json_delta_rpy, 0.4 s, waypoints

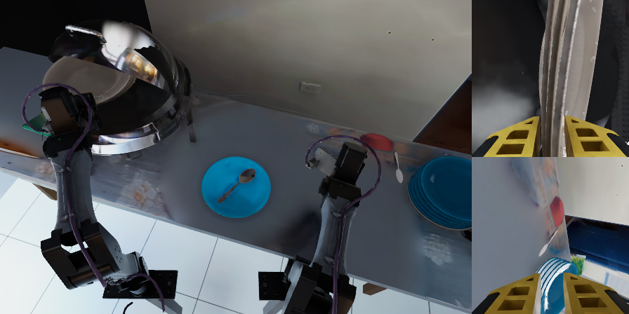R 295 -384 228, 67 -46 -58, 48 -33 81, 14. L 410 365 357, 91 19 -37, 35 9 93, 15. Camera -166 -40 941, 56 -1 -83, 1 -100 2

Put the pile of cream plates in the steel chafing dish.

{"right": {"position": {"x": 0.0, "y": 0.3, "z": -0.8}, "rotation": {"roll": 0.0, "pitch": 0.1, "yaw": 0.2}, "grip": 0.14}, "left": {"position": {"x": 74.9, "y": -4.9, "z": -22.6}, "rotation": {"roll": 0.7, "pitch": -0.8, "yaw": -2.1}, "grip": 0.00}}
